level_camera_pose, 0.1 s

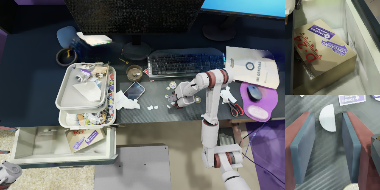R 186 684 141, 0 100 0, -17 0 99, 22. L -500 586 -40, 91 39 -12, -13 1 -99, 78. Camera 704, 3 97 25, 100 -3 0
R547671285500600500483500599022 L375646240591539488487501401078

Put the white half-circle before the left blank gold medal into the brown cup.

R547672285500600499483501599023 L375646240591539488487500401078
